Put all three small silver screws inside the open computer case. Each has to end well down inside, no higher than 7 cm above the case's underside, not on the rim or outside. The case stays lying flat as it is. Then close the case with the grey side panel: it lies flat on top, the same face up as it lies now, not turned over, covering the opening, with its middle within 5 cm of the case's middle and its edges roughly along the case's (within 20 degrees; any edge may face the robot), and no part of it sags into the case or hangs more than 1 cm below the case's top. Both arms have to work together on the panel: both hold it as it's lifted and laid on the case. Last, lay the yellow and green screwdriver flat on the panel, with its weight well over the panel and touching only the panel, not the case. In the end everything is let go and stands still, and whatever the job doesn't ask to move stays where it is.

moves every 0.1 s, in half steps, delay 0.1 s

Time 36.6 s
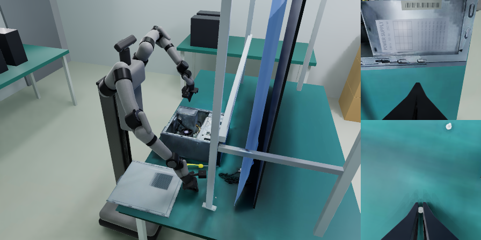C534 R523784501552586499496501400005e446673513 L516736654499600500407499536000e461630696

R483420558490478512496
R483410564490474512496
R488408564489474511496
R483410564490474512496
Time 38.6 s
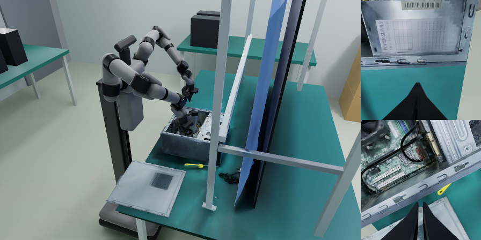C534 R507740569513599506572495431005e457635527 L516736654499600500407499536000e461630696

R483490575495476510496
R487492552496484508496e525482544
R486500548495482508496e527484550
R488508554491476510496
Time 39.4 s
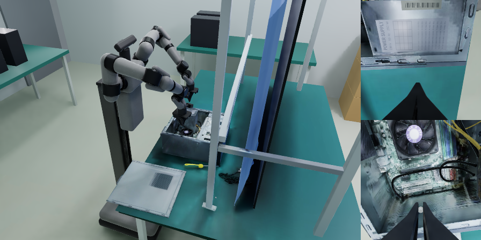C534 R502747589501600504586501449005e468640542 L516736654499600500407499536000e461630696

R495570515
R499572509e518548521
R501576497e513550519
R502550499
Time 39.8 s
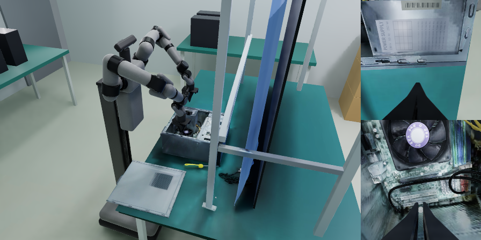C534 R502760590500600503586501449005e471648545 L516736654499600500407499536000e461630696

R501544504
R502546499
R500548496
R499538498
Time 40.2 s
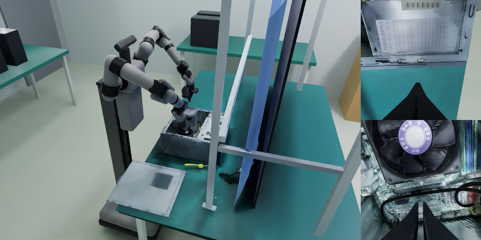C534 R502769591501600503586501449005e472656547 L516736654499600500407499536000e461630696

R503528501
R501520497
R503518497
R501516497
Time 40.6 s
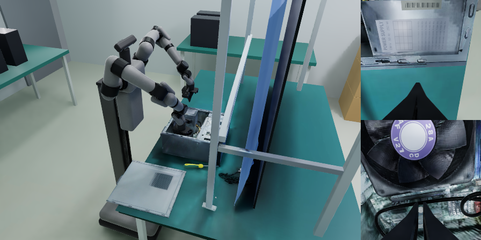C534 R502773591501600503586501449005e473660548 L516736654499600500407499536000e461630696

R499516498
R499514498
R503512497
R501512497
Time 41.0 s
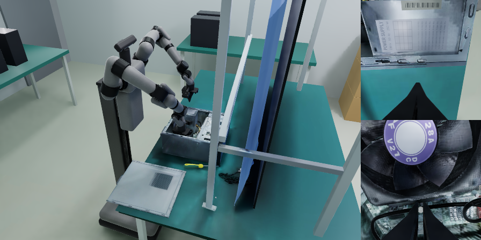C534 R502775591501600503586501449005e473661548 L516736654499600500407499536000e461630696

R501512497
R499510498
R499504498
hold
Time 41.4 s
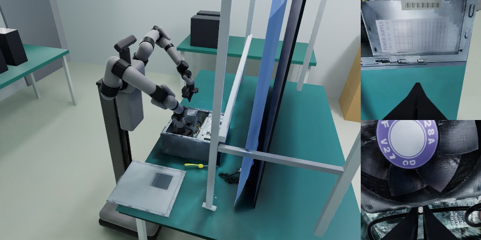C534 R502777591501600503586501449005e473663549 L516736654499600500407499536000e461630696

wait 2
R501500497498498501517
R499498498498498501517
R499478498500498500514
R500458496
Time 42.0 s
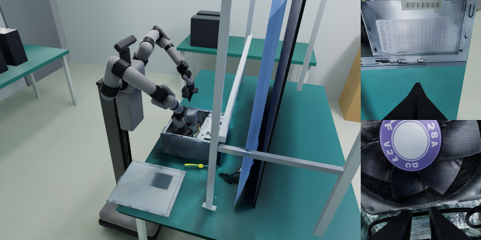C534 R502775591501600503587501451021e473659548 L516736654499600500407499536000e461630696

R502424495
R505398492
R505384490
R506386487
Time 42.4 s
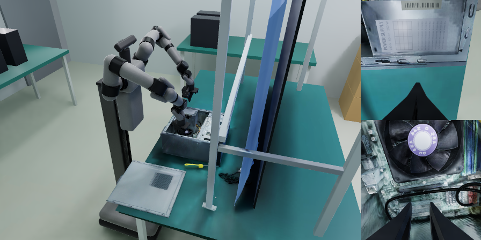C534 R501758592501600505587501451021e471648545 L516736654499600500407499536000e461630696

R514398469497506497500
R519408454499510496500
R524444431501518491506
R528474426506526487506
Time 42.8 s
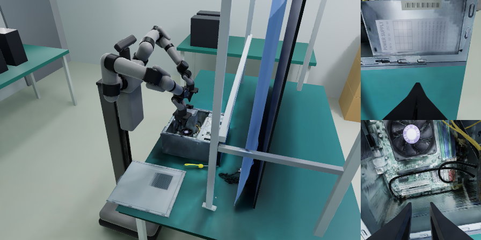C534 R505740585505600504584498446023e465635540 L516736654499600500407499536000e461630696

R523492440506524487500
R522500438504522488506
R524504438506520487506
R527506430506522487500
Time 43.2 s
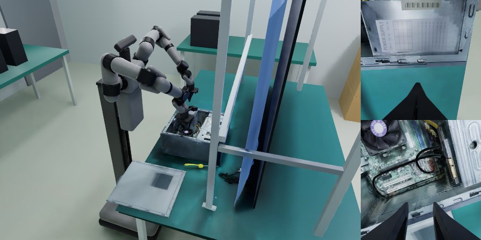C534 R510740573516598509574494432032e459633532 L516736654499600500407499536000e461630696

R529506423504524488505e474496471
R532504426506524487505e476498477
R530502427504524488500
R531502429505524485505
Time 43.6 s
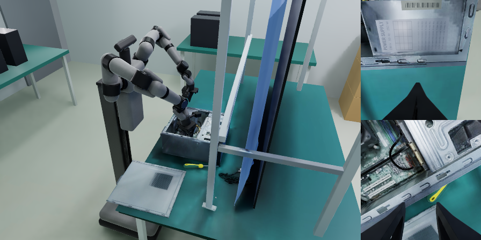C534 R516740560525596509563491423036e455633527 L516736654499600500407499536000e461630696

R527510430506524487505
R526512426506524487500
R526516426506524487506
R524520427505524485505
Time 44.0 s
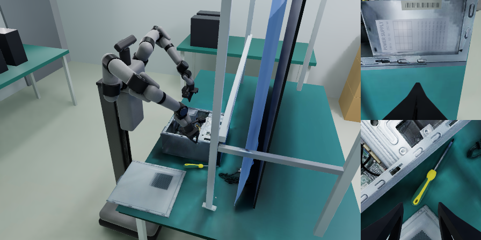C534 R521742548535593510550491414043e451636521 L516736654499600500407499536000e461630696

R523520430504524488500
R521524430504524488500
R526526433505524485500
R519528435504524488500
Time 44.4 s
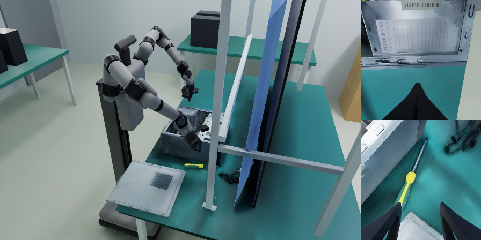C534 R527748533546589507533491406045e449642517 L516736654499600500407499536000e461630696

R517534436505524490500
R519536437506524487500
R516538439506524487500
R511544438507524489500e503538497
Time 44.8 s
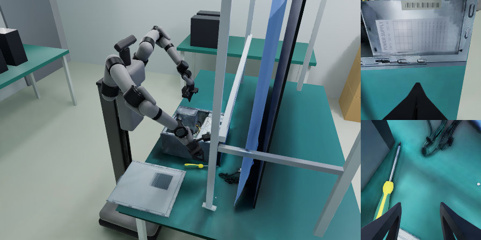C534 R530753523553584504520492402045e449649515 L516736654499600500407499536000e461630696

R515544437506524487500e506542498
R515544443507522489500
R511544462509518490500
R512538468507516491500
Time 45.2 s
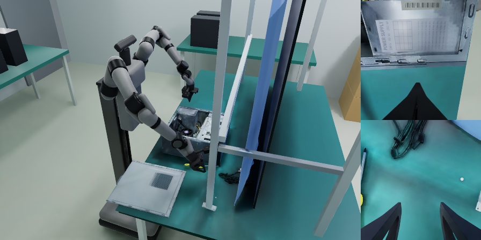C534 R533762509562579497502495400045e449658514 L516736654499600500407499536000e461630696

R508530469506514493500
R507524478504512494500
R508518482504508494500
R507514489503506497500
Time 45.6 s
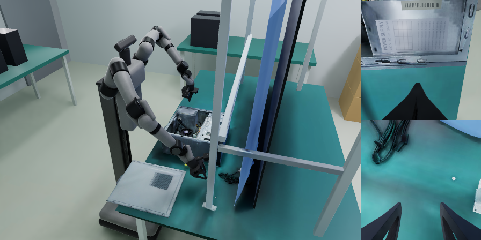C534 R535766505564577494495496400045e449663514 L516736654499600500407499536000e461630696

R505512492504506499500
R506508493503506497500
R506508493503504497500
R504508492
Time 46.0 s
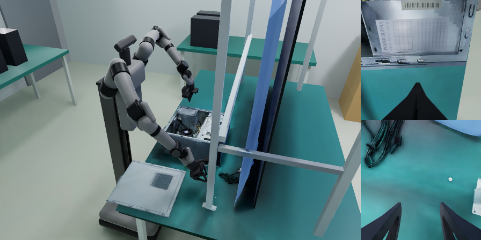C534 R535768503565576493492498400045e450665515 L516736654499600500407499536000e461630696

R504506494503504497500
R504506494
R502508495504504499500
R502506495
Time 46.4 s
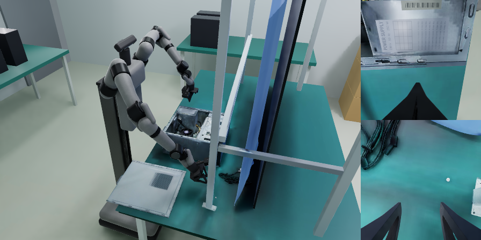C534 R536769501566575492490499401045e450667515 L516736654499600500407499536000e461630696

R504502500e509498507
R503502503e507498508
R503500503
R504496500
